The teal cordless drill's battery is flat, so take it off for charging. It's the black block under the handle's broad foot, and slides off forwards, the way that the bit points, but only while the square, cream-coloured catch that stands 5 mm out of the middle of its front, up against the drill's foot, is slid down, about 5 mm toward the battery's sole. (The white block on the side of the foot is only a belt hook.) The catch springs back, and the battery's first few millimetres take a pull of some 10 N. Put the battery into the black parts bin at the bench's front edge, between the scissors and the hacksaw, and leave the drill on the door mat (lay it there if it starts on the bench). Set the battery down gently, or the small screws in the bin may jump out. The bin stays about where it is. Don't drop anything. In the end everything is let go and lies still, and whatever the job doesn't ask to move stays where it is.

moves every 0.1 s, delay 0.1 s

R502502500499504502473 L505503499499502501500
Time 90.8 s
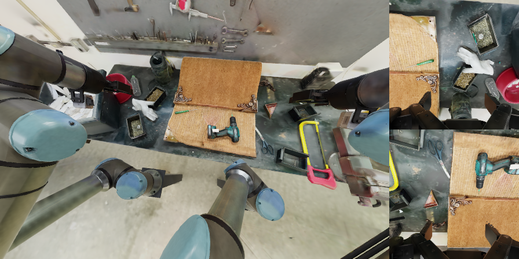C567 R593590313503588547401497512088 L416591334506589545401500513088

R504504500499508504473 L511506498498503502500
R509509500497519509474 L526514496494507505500
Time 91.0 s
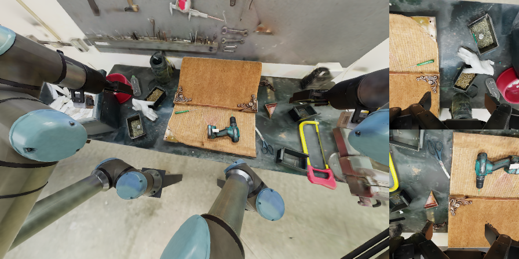C567 R594590312503589546402494517069 L417592333506590544401499515088

R514512499495527513491 L537519495491510507500
R518516499493536517500 L554527492487516511500
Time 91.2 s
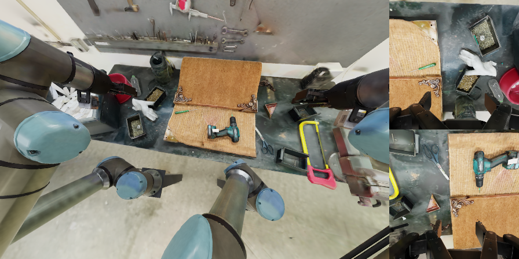C567 R596593312504590544406488533060 L424595332505592538402496521088

R520517499493539518500 L563531491486518512500
R520518499493542517500 L571535490484520514500
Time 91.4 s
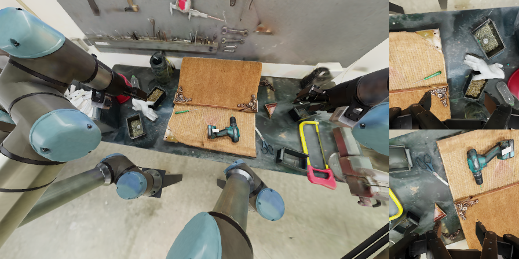C567 R600596312503592539419480555060 L435601330501596529406491533088

R521518499493542516500 L571535490484520513500
R521518499492543514500 L572536489484521514500
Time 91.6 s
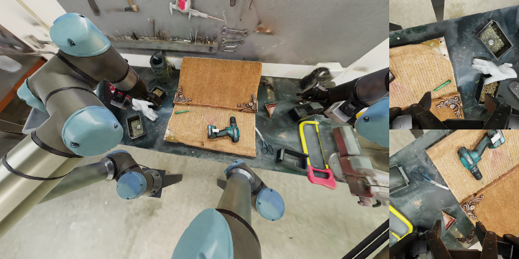C567 R603599312503594533439475576060 L448608329496598519412487546088

R521518500492543513500 L572536489484521513500
R520519499492544512500 L572536489484521514500
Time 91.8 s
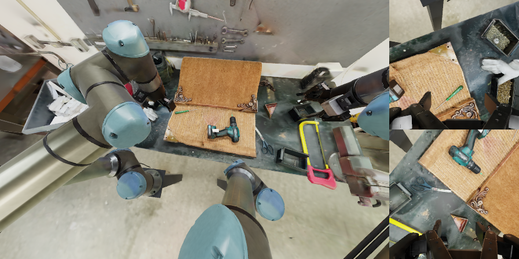C567 R607603311503596527465476590060 L461614326489599511420485558088

R521518499493544511500 L572535489483521514500
R521518499493544509500 L572536489484521514500
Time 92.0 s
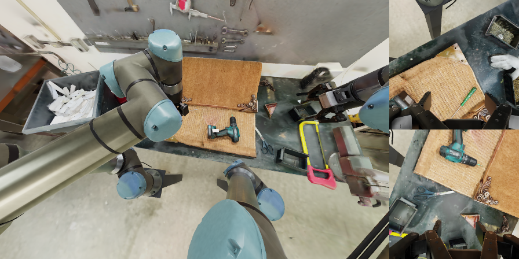C567 R611606311503598522494478597060 L474621324481598502430485570088

R521518499493544508500 L572536490483521514500
R520518499493543506500 L572536490484520514500
